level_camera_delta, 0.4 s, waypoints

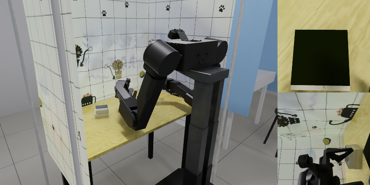R 66 436 1380, -100 -1 -2, -1 100 0, 99. L -78 514 1283, 16 79 59, 97 0 -26, 98. Camera 598, 0 34 94, 100 0 0

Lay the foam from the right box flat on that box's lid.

R500500500500500500501 L490482453508496499502
